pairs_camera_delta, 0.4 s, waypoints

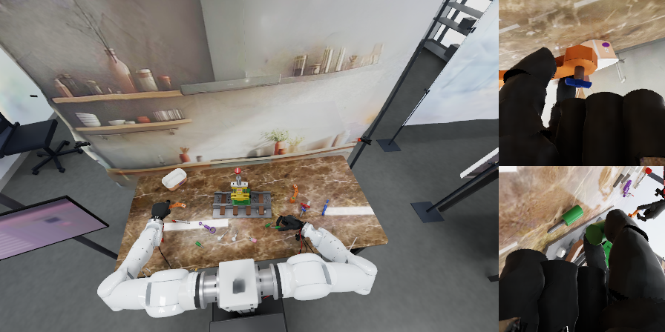R 170 361 1223, -97 22 -10, 20 52 -83, 14, tips 15 -130 204, 19 -154 186, -24 -127 100, -12 -128 91, 9 -120 81. L -504 260 1292, 26 10 96, -37 -91 19, 15, tips -18 131 201, -10 147 189, -28 125 101, -16 123 93, 2 118 87. Camera 1262, -2 -62 -79

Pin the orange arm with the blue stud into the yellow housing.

R: position x=-51 y=-26 z=-11 rotation rx=-19.0 ry=-8.0 rz=+15.8 grip=-14 thumb thumb_x=+0 thumb_y=+0 thumb_z=+0 | L: position x=+100 y=-26 z=-32 rotation rx=+15.3 ry=-2.2 rz=+20.3 grip=-15 thumb thumb_x=+0 thumb_y=+0 thumb_z=+0 index index_x=+0 index_y=+0 index_z=+0
